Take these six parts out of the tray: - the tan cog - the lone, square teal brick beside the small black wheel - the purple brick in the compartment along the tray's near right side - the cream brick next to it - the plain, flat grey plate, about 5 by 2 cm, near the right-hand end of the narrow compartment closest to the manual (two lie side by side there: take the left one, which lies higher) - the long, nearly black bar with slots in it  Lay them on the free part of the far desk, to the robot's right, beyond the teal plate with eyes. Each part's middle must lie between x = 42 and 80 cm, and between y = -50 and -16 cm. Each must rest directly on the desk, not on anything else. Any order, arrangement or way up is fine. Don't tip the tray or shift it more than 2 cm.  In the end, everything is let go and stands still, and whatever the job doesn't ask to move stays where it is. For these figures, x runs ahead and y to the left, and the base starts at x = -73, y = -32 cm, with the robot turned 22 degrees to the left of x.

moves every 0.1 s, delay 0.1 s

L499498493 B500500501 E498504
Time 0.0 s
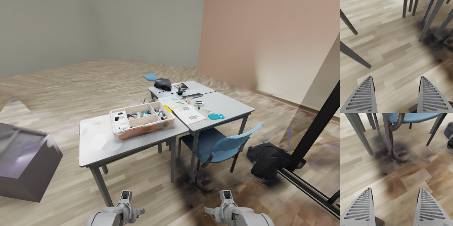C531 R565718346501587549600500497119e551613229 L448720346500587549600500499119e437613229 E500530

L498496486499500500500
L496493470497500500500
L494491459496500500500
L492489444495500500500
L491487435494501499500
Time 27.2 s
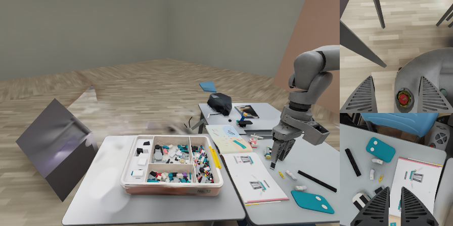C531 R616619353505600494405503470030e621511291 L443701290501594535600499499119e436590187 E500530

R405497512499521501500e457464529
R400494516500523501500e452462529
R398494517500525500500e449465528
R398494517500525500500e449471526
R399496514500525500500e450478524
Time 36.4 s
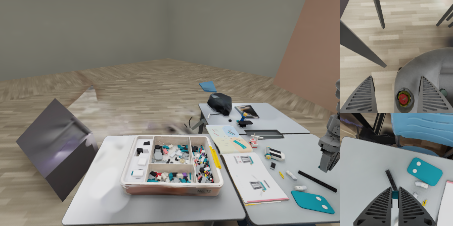C531 R668622345520598497408518466016e630514279 L443701290501594535600499499119e436590187 E500530

R549533498501496500500
R537543495
R519542496
R507537495
R500525499
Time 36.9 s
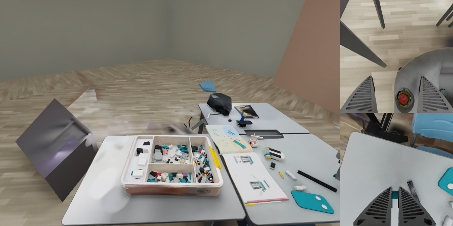C531 R688637344521598500409519462016e631525279 L443701290501594535600499499119e436590187 E500530

R499517500e499515501
R498510503e500511500
R499509496
R499505499
R498502502
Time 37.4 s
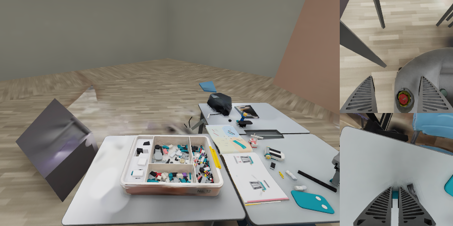C531 R688644344521598499410519462016e630530280 L443701290501594535600499499119e436590187 E500530

R498501503500499500514
R497500504500499500512
R497500503501499500508
R498499503
R498498503
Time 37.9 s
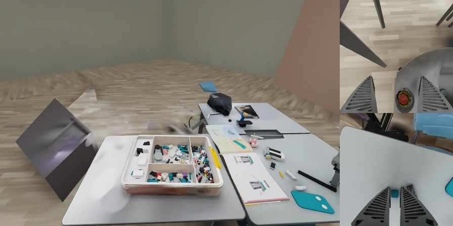C531 R688645343521598499410520461026e630531280 L443701290501594535600499499119e436590187 E500530

R499499503
R499499502
R498499502
R498499502
R499499503
R499499503
R499499502
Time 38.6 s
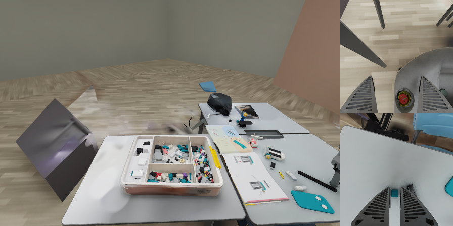C531 R688645344521598500410520461026e630530280 L443701290501594535600499499119e436590187 E500530

R498499502
R498499502
R499499502
R499499502
R499499502
R499499502
R499499502
R499499502
R499499502
R499499502
hold
R499492501
R499484501
R497469500
R494457501
R474449505501496502500
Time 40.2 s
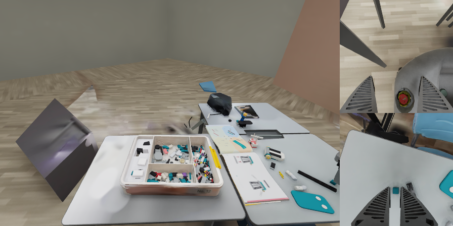C531 R687637343521598499410519460026e631526278 L443701290501594535600499499119e436590187 E500530

R457448507501490503500
R438460511502488504500
R430472512503488504500
R427486508502487503538e503493486
R426493507501487503538e502498493
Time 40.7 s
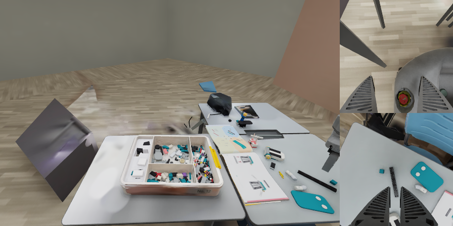C531 R662619346517599503418515445034e633513270 L443701290501594535600499499119e436590187 E500530

R425498505501487503522
R426500503500487503500
R426500503500487503500
R428502501499487502500
R429503498499487502500e489486521
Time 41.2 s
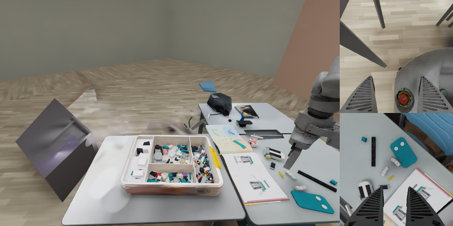C531 R624617350510599509432513428063e632511271 L443701290501594535600499499119e436590187 E500530

R430505498499487502500e485482524
R429501504500487502500
R427502503500486502500
R429505499499486502500
R428506499499487502500e470483534
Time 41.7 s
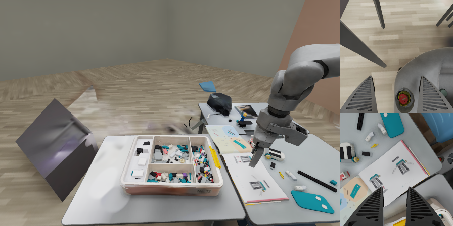C531 R587617352503599511449511415063e624505284 L443701290501594535600499499119e436590187 E500530

R428508500499487502500e465482535
R428506505500486502500
R434508503500487502500
R441510500499489501500
R456509499499492501500
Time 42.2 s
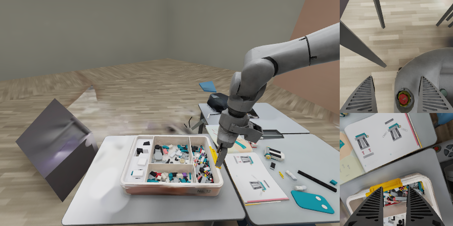C531 R552619353496599511469509405063e609500299 L443701290501594535600499499119e436590187 E500530

R466508500500495501500
R478506499
R484505499
R490504499
R493503499
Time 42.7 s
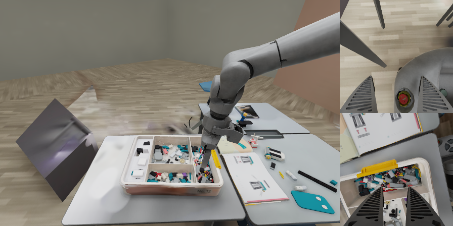C531 R539621354494599511475509404063e601501306 L443701290501594535600499499119e436590187 E500530

R496502499
R497501499
hold
hold
hold
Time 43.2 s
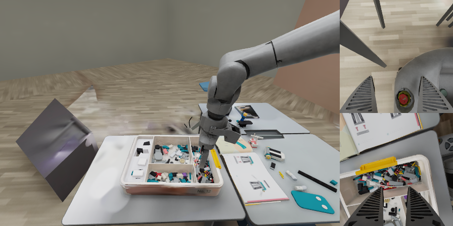C531 R537621354494599511475509404063e599501307 L443701290501594535600499499119e436590187 E500530

hold
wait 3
R500507501
R500513502
R498524503499499499500
R499532504
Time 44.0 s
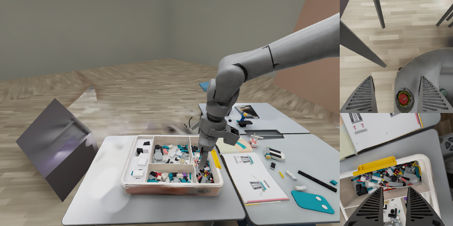C531 R537625354494599510474508404063e598503308 L443701290501594535600499499119e436590187 E500530

R499531502
R499526500
R500519501
R500515501
R500511501
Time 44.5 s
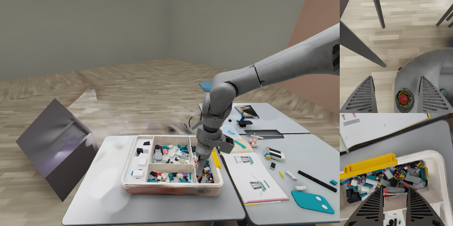C531 R536636355495599509475508403063e596510311 L443701290501594535600499499119e436590187 E500530

R501508501
R501506501
R501505501
R501504501
R501503501
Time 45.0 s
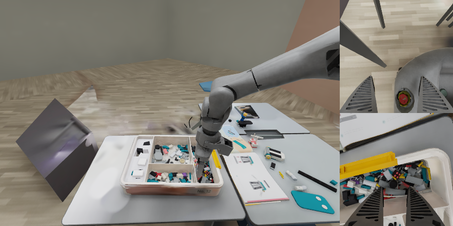C531 R536639355495599509475508403063e596512312 L443701290501594535600499499119e436590187 E500530

R501502501501500500495
R501501501501500500495
R500501500500500500495
R501501501500500500495
R501501501500500500495
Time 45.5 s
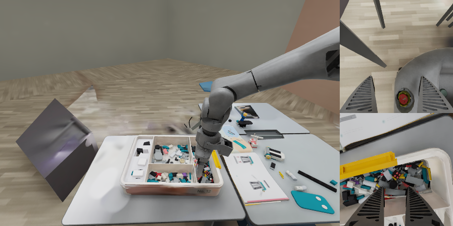C531 R536640355495599510475508404058e596512312 L443701290501594535600499499119e436590187 E500530

R501501502500500500495
R501501502501500500495
R501501502501500500495
R501501503501499500495
R502501503501499500495
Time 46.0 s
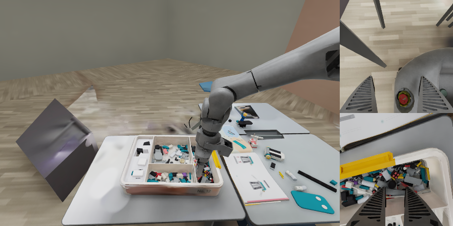C531 R536640355495599509475508404050e596512312 L443701290501594535600499499119e436590188 E500530

R502501503501500500495
R502501503501500500495
R502501503501500500495
R502501503501500500509
R502501503
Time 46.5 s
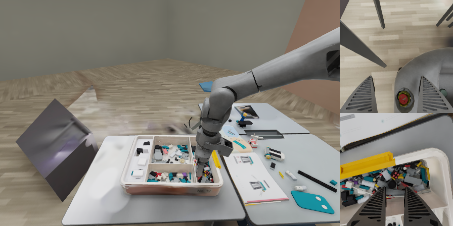C531 R536640355495599509475508404049e596513312 L443701290501594535600499499119e436590188 E500530

R502501503
R502501503
R502501503
R502501503
R502501503
R502501503
R502500503500497500500
R502499503500494500500
R502499502501491499500
R501498501501490499500
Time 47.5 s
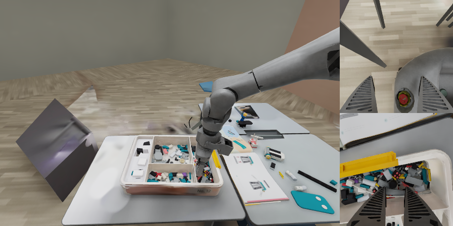C531 R536640355494599509479507403049e596512312 L443701290501594535600499499119e436590188 E500530

R500491500500494500500
R500483501
R502467502
R504455501
R516454503
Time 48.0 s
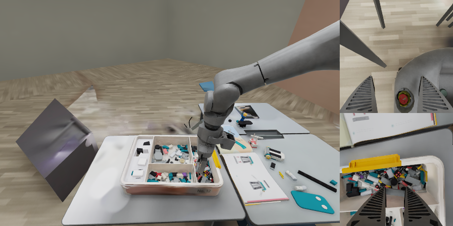C531 R536631355494599508487507401049e598506309 L443701290501594535600499499119e436590188 E500530

R528459503
R537473503502509501500
R537484503502517502500
R542494501501520501500
R542497502501520501500
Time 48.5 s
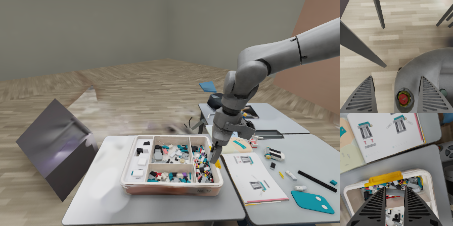C531 R551618356494599511472509404049e608499300 L443701290501594535600499499119e436590188 E500530

R541498501502520501500
R541499501502520501500e521502480
R541500501501520501500e519501479
R540497504502520502500
R541498503502520502500
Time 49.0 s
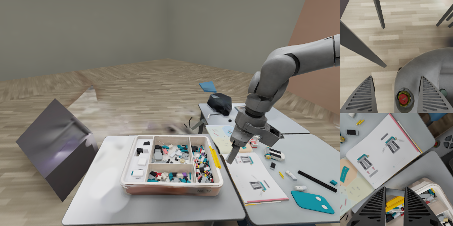C531 R571618355497599514441509420049e618501291 L443701290501594535600499499119e436590187 E500530

R541499502502520501500
R541499502502520501500
R541499502502520501500
R540499502502520502500e511501481
R540499503502520502500e510500482
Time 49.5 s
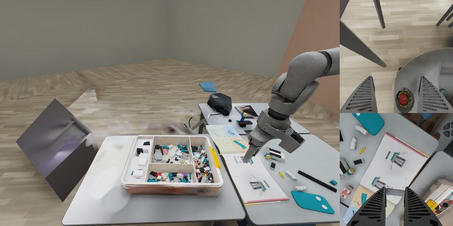C531 R592619355500599516417509446049e626506281 L443701290501594535600499499119e436590187 E500530

R539495508503520501500
R540498506503520501500
R540499504502520502500
R539499503502520502500
R541499503502520501500e508516486
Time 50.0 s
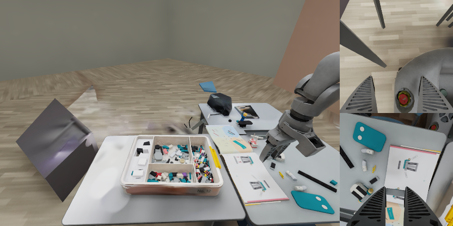C531 R611619355504598518403508478049e631508274 L443701290501594535600499499119e436590187 E500530

R541499504503520501500e508518487
R540502500502520502500
R540503499501520502500
R541500503502521501500
R542500503502521501500
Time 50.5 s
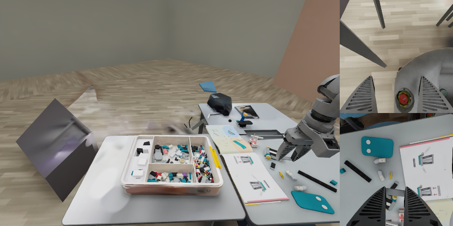C531 R631619356508598518401506513049e634514269 L443701290501594535600499499119e436590187 E500530

R542501503502520501500e503514496
R542502502502520501500e502515498
R540509496501520502500
R541508498501520501500
R542510498500521501500
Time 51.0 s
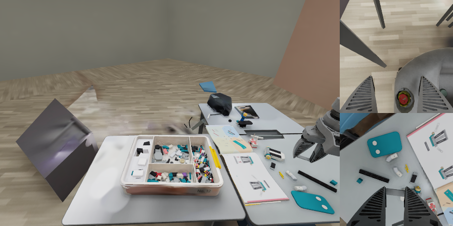C531 R651620357512598518411502546049e634519268 L443701290501594535600499499119e436590187 E500530

R542512498500521500500
R542517498500519500500e498513509
R539520499501518500500e497516512
R535535494499511500500
R531542496499503499500
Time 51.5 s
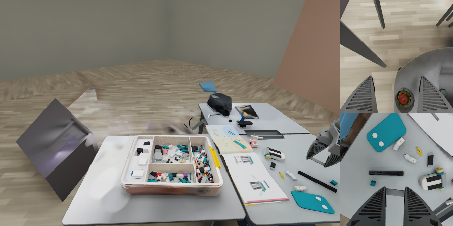C531 R670626357515598515431499572049e633523273 L443701290501594535600499499119e436590188 E500530

R518541494
R508537493
R503525498
R503517498
R502510500
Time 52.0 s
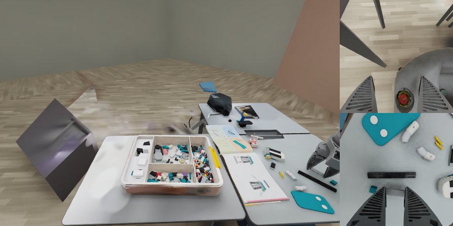C531 R675642356515598514432500573049e631530279 L443701290501594535600499499119e436590187 E500530

R502507501
R502504501
R502503501
R502501502501500500514
R502500502501500500512
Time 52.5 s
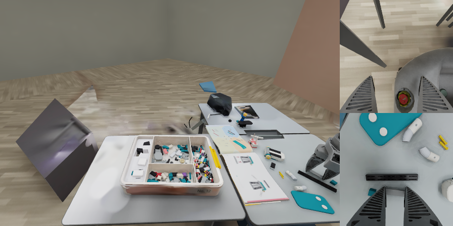C531 R675645356515598514432500573051e631531279 L443701290501594535600499499119e436590188 E500530

R502500501500500499507
hold
hold
hold
hold
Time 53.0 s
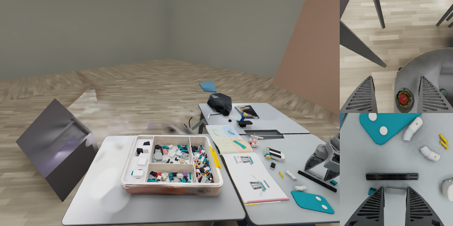C531 R676645356516598514432501573059e631531279 L443701290501594535600499499119e436590188 E500530

hold
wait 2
R500492500
R500485500
R498470500
R496459499
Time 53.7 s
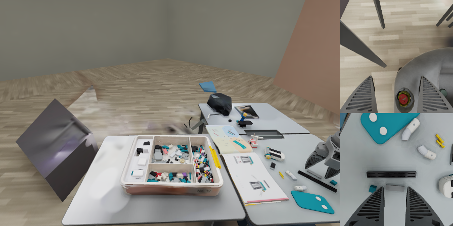C531 R676641356517598514432501573059e631529278 L443701290501594535600499499119e436590188 E500530

R479452503500493501500
R463450505500486500500
R448460507500482500500
R439471509500481500500
R435485507499481500500
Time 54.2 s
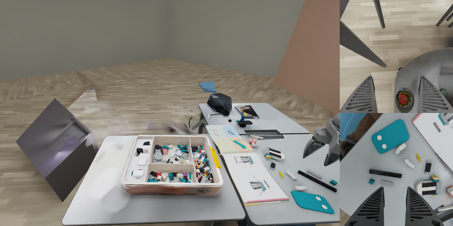C531 R660621357515598515419504559059e633520272 L443701290501594535600499499119e436590187 E500530

R434492506499480499500
R435497505499480499495
R434499506499481499495
R435499506499481498495
R434500504498480498495
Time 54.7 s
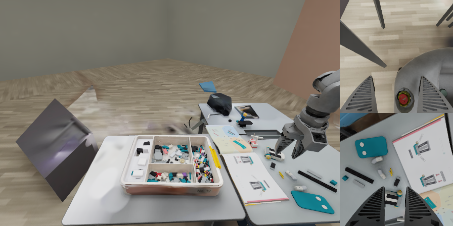C531 R627618360511598517404506529054e632515273 L443701290501594535600499499119e436590187 E500530

R435501503497480498495
R434502504497480498495
R434504503497481499495
R433504501497481499495e479492531
R433504501497480498495
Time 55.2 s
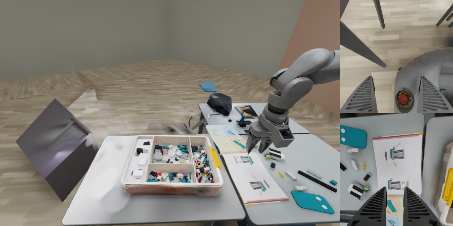C531 R595617364508598518401509495045e625508285 L443701290501594535600499499119e436590187 E500530

R434506499497480498495
R435506499497480498495
R435505500497480498495
R436505501497480498495
R436506501497480498500
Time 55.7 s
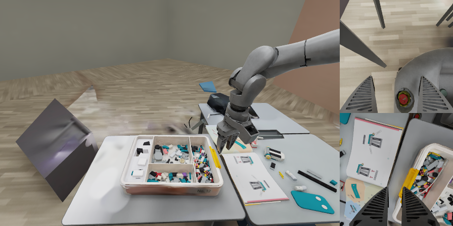C531 R561617366504598518408511462035e609505301 L443701290501594535600499499119e436590187 E500530

R436507500497480498500
R436509500497480497500
R442510500497482497500
R446511499497484498500
R459510498498489499500
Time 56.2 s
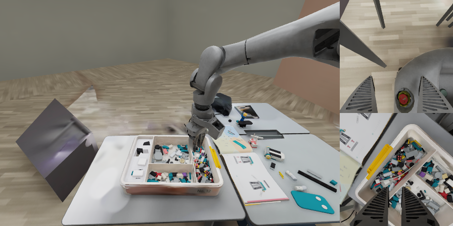C531 R530619369502599516426512434033e586507314 L443701290501594535600499499119e436590187 E500530

R470509497498493499500
R481506498498497499500
R487504498e483495501
R491503498e489492499
R493499502
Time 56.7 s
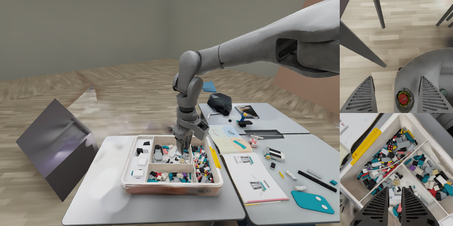C531 R518622368502599513432511427033e574510317 L443701290501594535600499499119e436590187 E500530

R496499501
R498500500
hold
Re499494499
Re500494499
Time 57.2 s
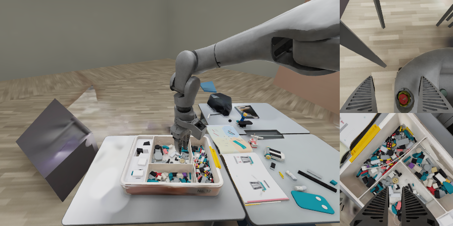C531 R516622369502599514433512427033e572509317 L443701290501594535600499499119e436590187 E500530

hold
hold
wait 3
R501508501501499500500
R501515501
R502528502501498500500
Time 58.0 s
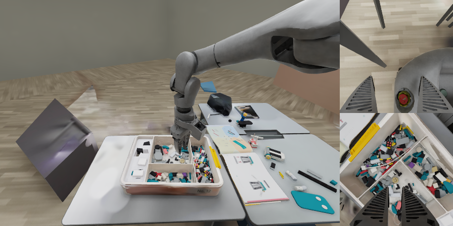C531 R516623369501599515433512427033e571509317 L443701290501594535600499499119e436590187 E500530

R502538504502498500500
R502537502
R502531501
R501523501
R500518501
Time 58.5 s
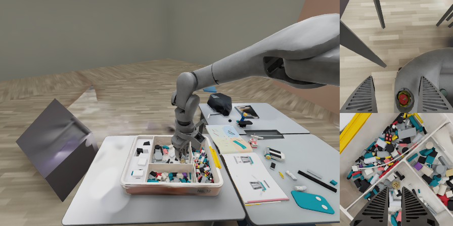C531 R517637371501599517434513426033e572516319 L443701290501594535600499499119e436590187 E500530

R500513501
R501510500
R501508500
R501507500
R501505500
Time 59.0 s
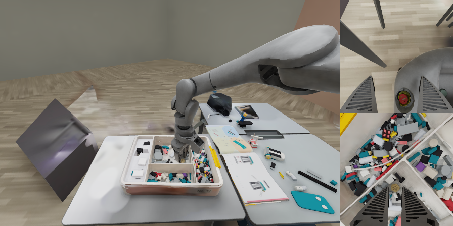C531 R517641372501599517434513426033e571520319 L443701290501594535600499499119e436590187 E500530

R501504500
R501503501500499499495
R501503500500499499495
R502503499499500500495
R502502499499500500495
